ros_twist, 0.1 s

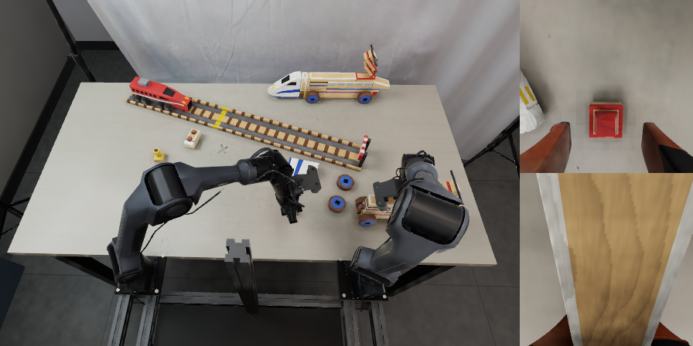R 193 -439 69, 0 -26 -97, 100 1 0, 31. L 195 -117 61, 2 -24 -97, -99 -16 1, 52. Camera -192 -49 903, 50 3 -86, 3 -100 -2

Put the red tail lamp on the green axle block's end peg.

right_twist: {linear: {x: 0.000, y: 0.000, z: 0.000}, angular: {x: 0.00, y: 0.00, z: 0.00}}
right_gripper: {position: 0.018}
left_twist: {linear: {x: -0.004, y: 0.002, z: -0.003}, angular: {x: 0.00, y: 0.00, z: 0.00}}
left_gripper: {position: 0.051}
